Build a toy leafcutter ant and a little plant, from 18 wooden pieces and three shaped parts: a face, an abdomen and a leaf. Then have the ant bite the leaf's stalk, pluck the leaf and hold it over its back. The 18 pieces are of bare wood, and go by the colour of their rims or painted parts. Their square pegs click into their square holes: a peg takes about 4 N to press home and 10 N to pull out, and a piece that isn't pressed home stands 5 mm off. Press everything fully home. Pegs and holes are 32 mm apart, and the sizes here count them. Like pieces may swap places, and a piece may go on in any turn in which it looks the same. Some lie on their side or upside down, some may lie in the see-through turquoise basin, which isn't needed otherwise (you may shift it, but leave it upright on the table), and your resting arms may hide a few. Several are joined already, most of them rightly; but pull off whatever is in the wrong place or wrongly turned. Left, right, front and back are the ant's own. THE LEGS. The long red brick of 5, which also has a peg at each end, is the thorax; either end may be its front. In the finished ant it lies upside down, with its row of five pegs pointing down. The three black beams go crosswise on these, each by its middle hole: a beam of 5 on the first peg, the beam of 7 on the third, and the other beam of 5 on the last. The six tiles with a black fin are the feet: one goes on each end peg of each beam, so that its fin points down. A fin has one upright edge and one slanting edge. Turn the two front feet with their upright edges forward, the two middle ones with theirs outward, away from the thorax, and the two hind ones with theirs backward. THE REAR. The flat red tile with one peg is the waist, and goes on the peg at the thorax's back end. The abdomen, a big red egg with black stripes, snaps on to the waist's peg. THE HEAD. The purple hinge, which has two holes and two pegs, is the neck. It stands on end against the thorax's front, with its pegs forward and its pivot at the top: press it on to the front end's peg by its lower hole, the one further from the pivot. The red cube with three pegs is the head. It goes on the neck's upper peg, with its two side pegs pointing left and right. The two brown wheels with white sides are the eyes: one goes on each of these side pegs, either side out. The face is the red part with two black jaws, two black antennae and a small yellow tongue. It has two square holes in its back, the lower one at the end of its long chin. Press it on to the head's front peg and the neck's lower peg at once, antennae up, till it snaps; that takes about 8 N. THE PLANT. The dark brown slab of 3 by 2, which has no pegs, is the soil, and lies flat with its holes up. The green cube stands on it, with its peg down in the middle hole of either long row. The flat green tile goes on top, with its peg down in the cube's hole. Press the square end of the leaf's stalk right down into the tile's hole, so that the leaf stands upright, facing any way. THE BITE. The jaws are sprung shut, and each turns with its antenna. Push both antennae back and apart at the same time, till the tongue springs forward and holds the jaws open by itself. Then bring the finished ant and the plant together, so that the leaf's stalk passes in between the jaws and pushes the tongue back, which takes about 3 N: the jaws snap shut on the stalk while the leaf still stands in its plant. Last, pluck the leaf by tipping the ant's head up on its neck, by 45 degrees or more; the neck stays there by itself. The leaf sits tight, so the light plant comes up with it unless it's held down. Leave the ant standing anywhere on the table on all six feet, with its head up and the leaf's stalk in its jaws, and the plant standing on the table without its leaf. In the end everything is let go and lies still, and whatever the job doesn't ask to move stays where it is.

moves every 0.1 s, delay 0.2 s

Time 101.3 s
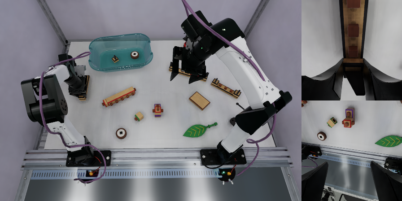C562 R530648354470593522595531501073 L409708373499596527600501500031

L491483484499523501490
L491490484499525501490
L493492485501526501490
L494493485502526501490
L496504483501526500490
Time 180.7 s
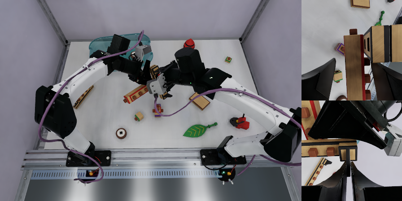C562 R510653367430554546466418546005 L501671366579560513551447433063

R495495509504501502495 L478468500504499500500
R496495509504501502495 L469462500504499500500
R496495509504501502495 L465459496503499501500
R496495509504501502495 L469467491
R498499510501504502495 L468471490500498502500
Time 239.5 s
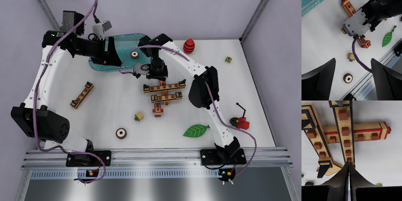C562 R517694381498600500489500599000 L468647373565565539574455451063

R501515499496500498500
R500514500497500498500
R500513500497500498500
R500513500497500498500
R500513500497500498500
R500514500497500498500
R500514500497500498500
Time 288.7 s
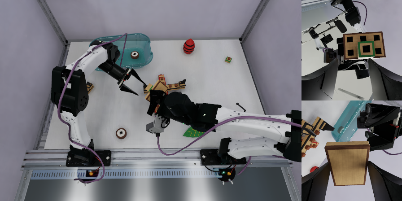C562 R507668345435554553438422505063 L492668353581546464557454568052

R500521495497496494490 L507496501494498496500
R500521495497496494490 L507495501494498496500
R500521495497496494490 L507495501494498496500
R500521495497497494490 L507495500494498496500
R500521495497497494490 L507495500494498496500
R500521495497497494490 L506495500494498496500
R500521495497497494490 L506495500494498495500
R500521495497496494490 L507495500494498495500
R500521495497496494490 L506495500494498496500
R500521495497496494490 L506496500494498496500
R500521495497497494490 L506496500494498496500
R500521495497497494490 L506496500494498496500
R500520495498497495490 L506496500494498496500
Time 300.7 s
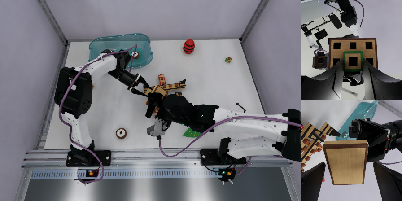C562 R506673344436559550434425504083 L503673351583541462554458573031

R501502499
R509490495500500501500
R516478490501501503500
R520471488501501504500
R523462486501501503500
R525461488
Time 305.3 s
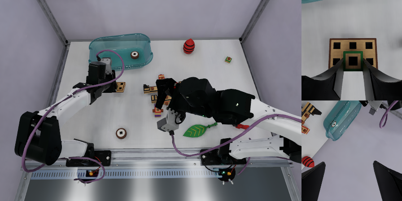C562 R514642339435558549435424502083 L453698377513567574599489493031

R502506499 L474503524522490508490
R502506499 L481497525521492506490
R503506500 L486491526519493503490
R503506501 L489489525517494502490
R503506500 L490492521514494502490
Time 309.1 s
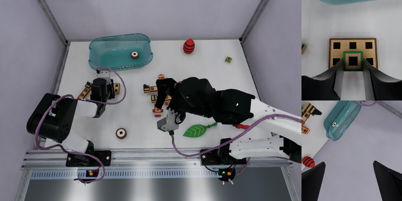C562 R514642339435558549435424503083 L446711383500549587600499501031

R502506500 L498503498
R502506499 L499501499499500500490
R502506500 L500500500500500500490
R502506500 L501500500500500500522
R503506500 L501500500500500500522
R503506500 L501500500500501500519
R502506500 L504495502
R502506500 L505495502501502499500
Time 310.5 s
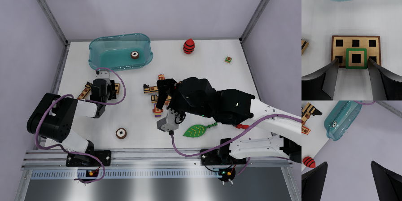C562 R514643339436559549435424506052 L444712380498551586600500503051

R507499526491517505500 L510464488504502498500
R507493533490521508500 L511471491503503497500
R507490536489523510500 L510474498505502497500
R509494535489523511500 L509483503504502497500
R511499534488523510500 L509487505503502497500
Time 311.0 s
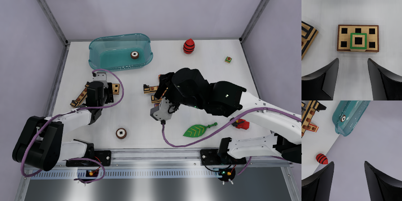C562 R515643349444562555442423526051 L443705373497551586600501503051

R513504534488523510500 L511484507505502496500
R513506533488523510500 L511482509506502496500
R513507533488523510500 L512480510507502496500
R514507532488522511500 L512480510507502496500
R514506532489522511500 L512480511507502496500
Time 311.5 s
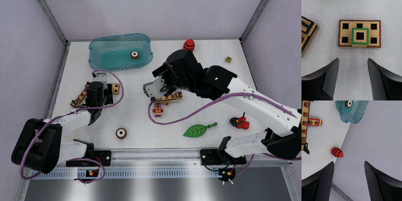C562 R518644363454564562461423551051 L442706371496554584600503503051

R516508532489522511500 L512479511507502496500
R516509531490522511500 L512479511508502496500
R516510531490523512500 L512479511508502495500
R518511530490523512500 L512478511508502495500
R519511530490523512500 L513478512508503495500
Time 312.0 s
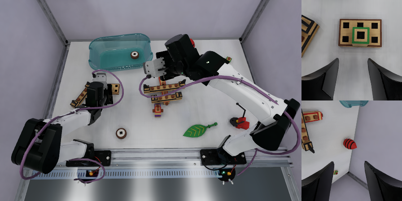C562 R524647377466567566487427567051 L442707371496555584600503503051

R520511530491523512500 L513479511508503495500
R521511530491523513500 L513479511508503496500
R522513529492523513500 L513479511508503496500
R523514528492523513500 L513479511508503495500
R524514528493523513500 L513479511508503495500
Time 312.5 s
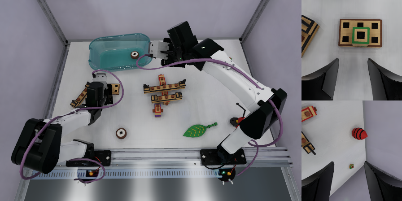C562 R532652392479570568520435574051 L442707371496555584600503503052

R525514528493523513500 L513479511508503495500
R526514527493523513500 L513479511508503495500
R527515526494523513500 L513479511508503496500
R528516525494523513500 L512479511508503496500
R529517524494523513500 L511480511507502496500
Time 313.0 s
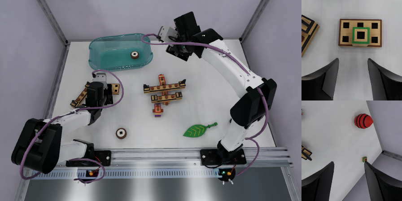C562 R541657403488573567546444569051 L442707371496555584600502503052

R530517524495523513500 L508481511507502496500
R531518524495524513500 L508481510507501496500
R533519522495524513500 L508481511507502497500
R533519522496524513500 L508481510507501497500
R535519520496524513500 L508482510507502497500
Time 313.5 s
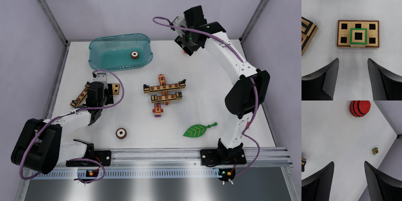C562 R553664413498576565571456554051 L443706371497554584600502503052

R535520519497523512500 L508482510506502497500
R536519519497523512500 L508482510506502497500
R536520518497523512500 L507482510506502497500
R525514512498517510500 L507482510506501497500
R526515510498517510500 L507482510506501497500
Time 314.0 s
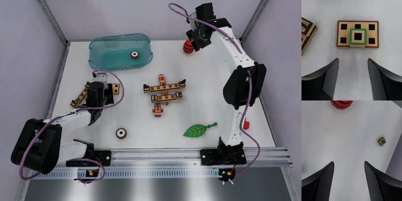C562 R567672423507579561589468532051 L443706372497554584600502502052

R527516508498518510500 L507482510506501497500
R521511508499515508500 L507482510506502497500
R528515509499517508500 L508482510506502497500
R532518508498518509500 L507483510506501497500
R525513507499515507500 L507484510506501497500
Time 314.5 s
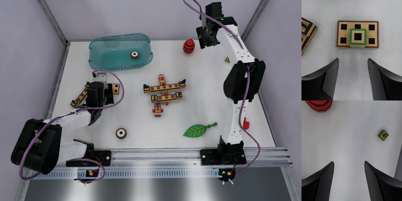C562 R578677427512580558596477512051 L443706372497553585600501503052

R531516507499517508500 L507484510506501497500
R533518506499518508500 L507484510506501498500
R525514505499515507500 L506485509505502498500
R531516505499517508500 L506485509505502498500
R533518504499518509500 L506485509505501498500
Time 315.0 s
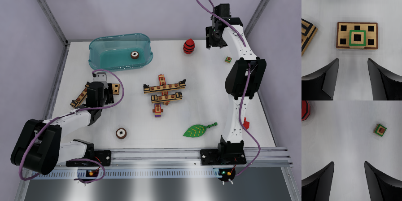C562 R590684431518582554598485490051 L444705372497553585600501502052

R526514503499515507500 L506485509505501498500
R531517502499517508500 L505485509505501498500
R533519501499518508500 L505485509505501498500
R527516501500515507500 L506485509505501498500
R531520499499516507500 L505485509505501498500
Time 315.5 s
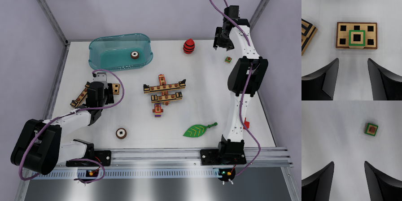C562 R601689434522583551596492472051 L444705372497553585600501502052

R531521498499516508500 L505485509505501498500
R528519499500515507500 L506485509505501498500
R522522499499512506500 L506485509505501498500
R515522500499508504500 L506485509505501498500
R509520503499505503500 L506485509505502498500
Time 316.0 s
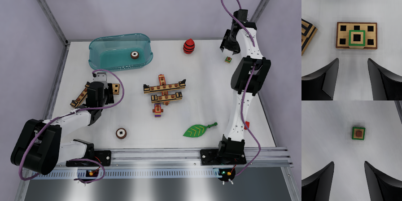C562 R613697434525585545589498454051 L444705372497553585600501502052

R506518504500503503500 L506485509505502498500
R507516505501503502500 L505486508505501498500
R508511505502503502500 L504487507504501498500
R509510505502503501500 L504488507504501498500
R508513504 L504488507504501498500
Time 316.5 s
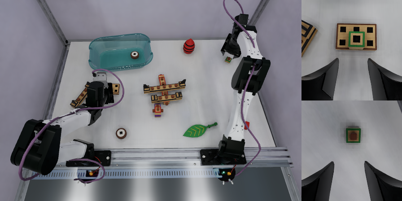C562 R615702434525587543587500450051 L444704372498552585600501502052

R507516503 L504489507504501498500
R506516502499502501500 L504489507504501498500
R506513501 L504489507504501498500
R505510500 L504489507504501498500
R505505501 L504490506503501499500
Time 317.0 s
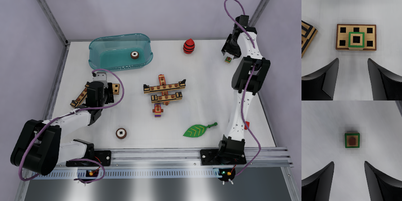C562 R616705435525587543586500449051 L444704372498552586600501502052

R505501501 L504490506503501499500
R505501501 L503491505503501499500
R505501501 L503492505
R505501501 L503493504
R505501501 L503493504
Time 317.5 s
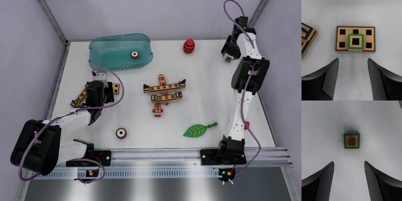C562 R616706435525587542586500448051 L444703373498551586600500502052

R505501501 L503493504
R505501501 L503493504
R504501501 L503493504
R502501502 L503493504
L503493504
R499501502 L503493504
R499501502 L503493504
R498500502 L502494503
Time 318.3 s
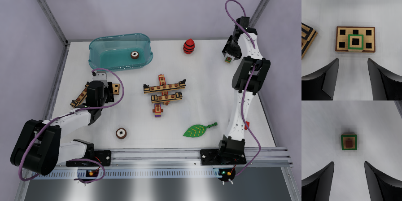C562 R617707435526587542585500447051 L444703373498550586600500502052

R499499502 L502497502
R498499502
R499499502
R498499502
R499499502
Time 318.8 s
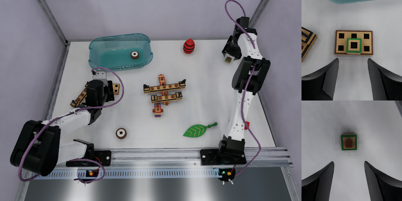C562 R617707435526587542585500447051 L445701374499548588600499502052

R499499502
R499499502
R498499502 L500502499
R499499502
R501508504
R503515506
R504520507 L499502499
R504520505 L499502499
R504517504 L499502499
R503513504 L499502499
R502512503 L499502499
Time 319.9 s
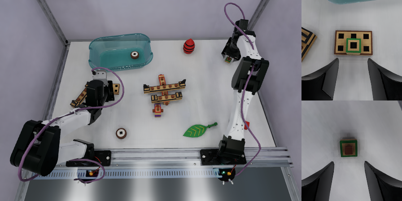C562 R619712436526587542585501447051 L445701374499548588600499501052

R501513503
R501514502
R501514501
R501514500
R501510500
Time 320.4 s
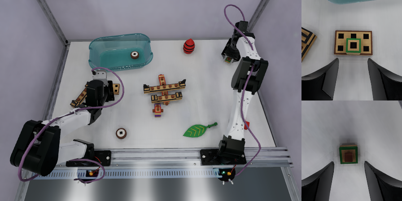C562 R620715438526587543584501447051 L445701374499548588600499501052

R500506500
R499505499
R499505499
R499505499
R499505498
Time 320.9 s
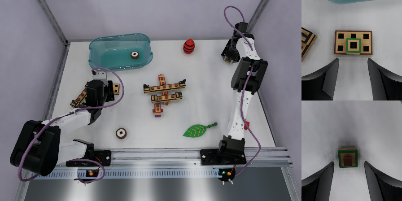C562 R620717438526586543584502446051 L445701374499548588600499501052

R499505498
R499505498
R499505498
R499505498
R499505498
R499505498
R499505498
R499505497
R499505497
R499504498
R499505497
R499505497
R499505497
R499505497497498500500
R499505497
R499504497
R499501497
R499500497
R499500497
R499500497498499499466
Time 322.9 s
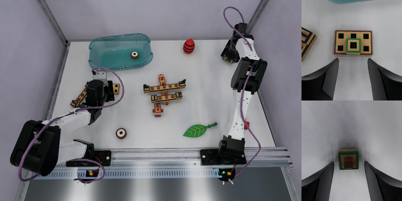C562 R620718438525587543584502447051 L445701374499548588600499501052

R499500497498499499466
R499500497498499499475
R499500497498499499488
R499500497498499499488
R499500497498499499488
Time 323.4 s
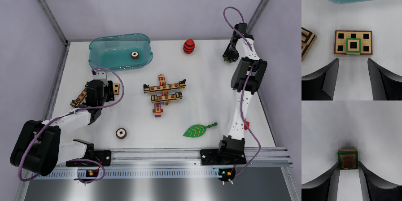C562 R620718438525587543585501447030 L445701374499548588600499501052

R499486497 L508497502499503495500
R499472497 L517494505499505491500
R485467498499498504490 L525489507499508486500
R470468498500497508490 L529483510500509483500
R461479495499497511490 L530477512501509482500
R457482494499497512490 L533466516503510480500
R455474498502498512490 L535460518503511478500
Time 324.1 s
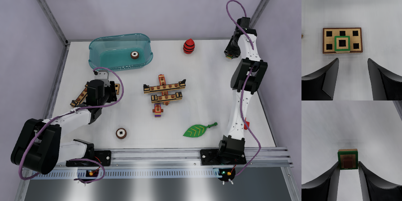C562 R618710438522588543586504448030 L452701374513550585599487493052

R464470501504499510490 L530463516503509481500
R465462502507500510490 L532463513502511480500
R465454503509500510490 L534465507500513479500
R457452501509500513490 L533466505499514479500
R448455499508499515490 L532465504499513480500
